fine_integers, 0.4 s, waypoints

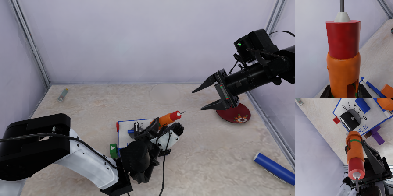R 261 -144 301, 18 75 -64, -58 -44 -68, 51. L 267 -33 187, 93 -35 7, -21 -71 -68, 32. Camera -169 10 665, 77 0 -64, 0 -100 0
26107,-14390,30134,-21243,7974,1250,5060,26708,-3278,18744,-16773,10301,-20738,3152

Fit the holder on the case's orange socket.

26045,-15831,31887,-20825,3809,574,5072,27724,-6477,23765,-13865,13506,-22291,0
